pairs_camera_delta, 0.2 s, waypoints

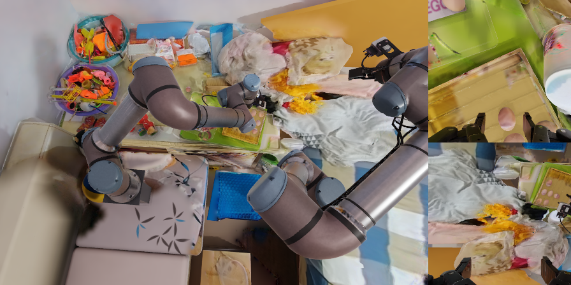R 513 -226 828, -2 -13 99, -100 -5 -2, 88. L 158 -160 1321, -1 34 94, 66 -70 26, 52. Camera 1295, 1 -34 -94

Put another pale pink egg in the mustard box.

L: position x=-6 y=-3 z=+2 rotation rx=+0.0 ry=-0.6 rz=-1.8 grip=+1
